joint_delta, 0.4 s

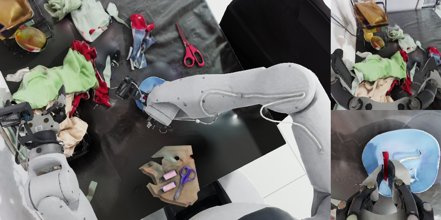R joints 7 -79 -35 -79 28 31 34, 451 -8 32, 23 14 -96, 52 -86 0, 7. L joints 71 -82 -92 -118 74 -5 -52, 557 238 320, 95 -16 -26, -16 -99 1, 121. Camera 302 11 1107, 9 -5 -99, -45 -89 0

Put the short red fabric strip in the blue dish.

R485493495516495494492493
